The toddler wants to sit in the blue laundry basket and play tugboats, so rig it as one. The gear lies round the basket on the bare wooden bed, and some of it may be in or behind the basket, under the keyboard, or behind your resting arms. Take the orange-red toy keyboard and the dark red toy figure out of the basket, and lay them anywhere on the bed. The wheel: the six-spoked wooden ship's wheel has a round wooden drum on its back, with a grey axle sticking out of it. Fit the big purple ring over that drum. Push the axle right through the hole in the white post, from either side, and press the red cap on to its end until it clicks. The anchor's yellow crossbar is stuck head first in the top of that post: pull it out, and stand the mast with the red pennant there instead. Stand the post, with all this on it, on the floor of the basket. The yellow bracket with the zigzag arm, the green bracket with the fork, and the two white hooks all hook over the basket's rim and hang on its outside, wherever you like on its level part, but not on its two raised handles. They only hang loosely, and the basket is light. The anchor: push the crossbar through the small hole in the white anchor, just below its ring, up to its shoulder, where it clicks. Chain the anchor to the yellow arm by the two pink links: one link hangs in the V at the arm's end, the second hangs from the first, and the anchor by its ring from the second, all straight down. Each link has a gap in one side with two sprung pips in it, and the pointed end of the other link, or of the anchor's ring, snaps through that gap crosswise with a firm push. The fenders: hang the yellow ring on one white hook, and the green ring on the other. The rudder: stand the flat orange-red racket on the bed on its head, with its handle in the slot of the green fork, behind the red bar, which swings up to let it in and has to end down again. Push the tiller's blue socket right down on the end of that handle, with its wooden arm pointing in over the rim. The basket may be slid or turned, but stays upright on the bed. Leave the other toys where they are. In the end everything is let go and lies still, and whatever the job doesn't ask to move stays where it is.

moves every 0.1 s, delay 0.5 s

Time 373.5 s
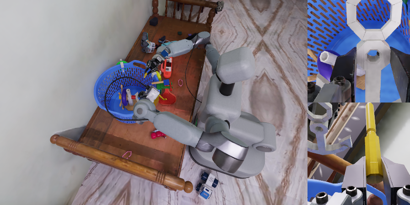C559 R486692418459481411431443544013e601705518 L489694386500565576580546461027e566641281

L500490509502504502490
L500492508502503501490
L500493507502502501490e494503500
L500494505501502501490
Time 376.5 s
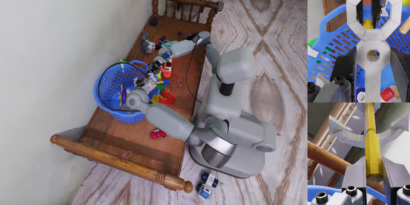C559 R488691410458481411431443545013e600704518 L488681396507557582570556456027e558641284

R501495492
R500493491
R500492489
R500494492
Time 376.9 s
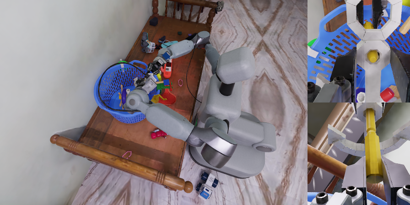C559 R488689407458481411431443544013e599703517 L488681396507557582570556456027e558641284

R500495492
R500494491
R500493491
R500494493
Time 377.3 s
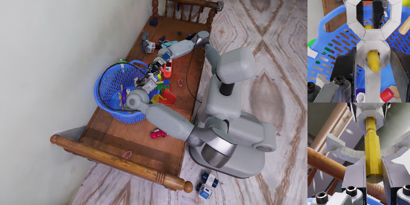C559 R488687405458481411431443544013e598702517 L488681397507557582570556456027e558641284

R502494494 L500501500
R503494494 L501502501
R504493494500498501490 L501503501
R505492494 L502503501499501499490
